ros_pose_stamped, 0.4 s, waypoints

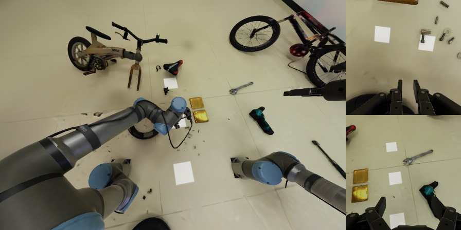R 370 -517 422, 48 -2 -87, 0 -100 2, 88. L 324 51 94, 0 0 -100, -96 -26 0, 25. Camera 105 87 807, 37 -3 -93, -1 -100 3
right_pose: {position: {x: 0.3698, y: -0.5169, z: 0.4217}, orientation: {x: 0.968, y: 0.003, z: 0.250, w: 0.011}}
right_gripper: {position: 0.0875}
left_pose: {position: {x: 0.3240, y: 0.0508, z: 0.0942}, orientation: {x: -0.795, y: 0.607, z: 0.001, w: 0.000}}
left_gripper: {position: 0.0246}

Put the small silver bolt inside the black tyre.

left_pose: {position: {x: 0.3030, y: -0.0370, z: 0.0726}, orientation: {x: -0.752, y: 0.660, z: 0.002, w: 0.000}}
left_gripper: {position: 0.0244}
